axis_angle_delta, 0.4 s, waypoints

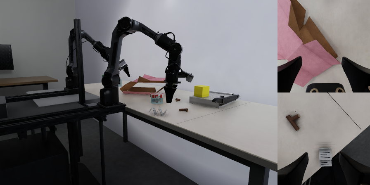R 161 -562 83, -5 7 -100, -76 -65 -1, 70. L 268 7 116, 43 -32 -84, -88 2 -47, 91. Camera -471 -1174 271, 58 79 -18, 80 -60 -1

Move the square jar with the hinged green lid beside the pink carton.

right position: -0.1 -0.1 0.4; rotation: -0.25 0.18 0.95 1.6
left position: 0.2 7.1 -0.6; rotation: 0.97 0.21 0.12 11.8; gripper: 8.5
